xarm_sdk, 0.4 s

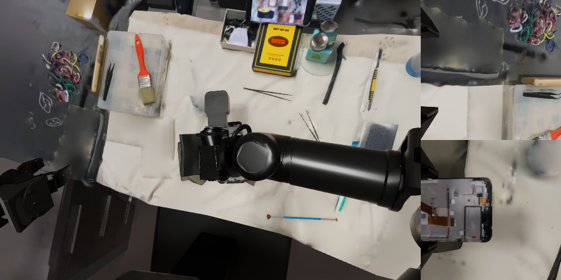R 279 -98 45, -1 1 -100, 6 -100 -1, 73. L 243 353 141, 45 -7 -89, -16 -99 0, 83. Camera 303 -205 721, 1 23 -97, 0 -97 -23
right.set_servo_cartesian([279.2, -98.1, 45.4, -179.6, 0.8, 3.4])
right.set_gripper_position(591)
left.set_servo_cartesian([243.4, 352.7, 140.6, 179.9, -26.9, -9.2])
left.set_gripper_position(673)

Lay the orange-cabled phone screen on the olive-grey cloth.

right.set_servo_cartesian([258.1, -109.7, 43.5, -180.2, 0.0, 2.3])
right.set_gripper_position(493)
left.set_servo_cartesian([243.4, 352.8, 140.6, 179.9, -26.9, -9.2])
left.set_gripper_position(672)
